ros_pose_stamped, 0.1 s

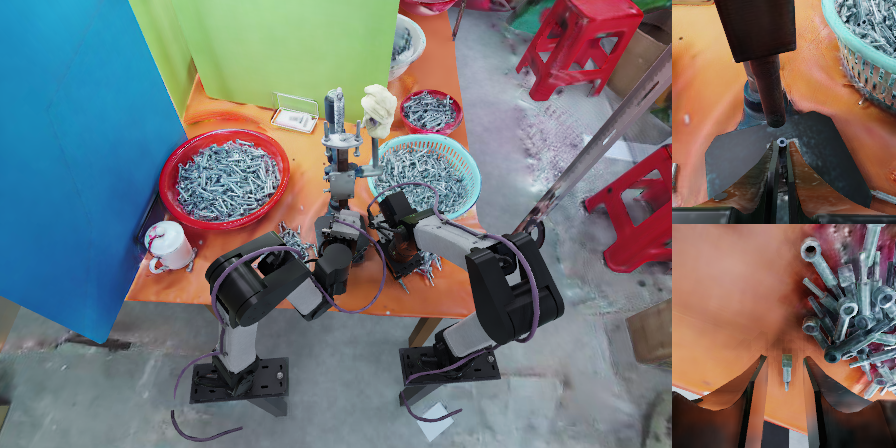R 215 -149 24, 17 11 -98, 44 -90 -2, 24. L 329 -21 94, 98 -21 -8, -21 -97 -8, 5. Camera -154 24 894, 52 -3 -85, -7 -100 -1
right_pose: {position: {x: 0.2155, y: -0.1494, z: 0.0245}, orientation: {x: -0.969, y: -0.224, z: -0.096, w: 0.035}}
right_gripper: {position: 0.0241}
left_pose: {position: {x: 0.3289, y: -0.0212, z: 0.0945}, orientation: {x: 0.726, y: -0.105, z: 0.678, w: 0.045}}
left_gripper: {position: 0.0054}

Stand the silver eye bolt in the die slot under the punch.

right_pose: {position: {x: 0.2039, y: -0.1557, z: 0.0267}, orientation: {x: -0.975, y: -0.220, z: 0.023, w: -0.006}}
right_gripper: {position: 0.0239}
left_pose: {position: {x: 0.3268, y: -0.0233, z: 0.0902}, orientation: {x: 0.734, y: -0.095, z: 0.670, w: 0.061}}
left_gripper: {position: 0.0000}
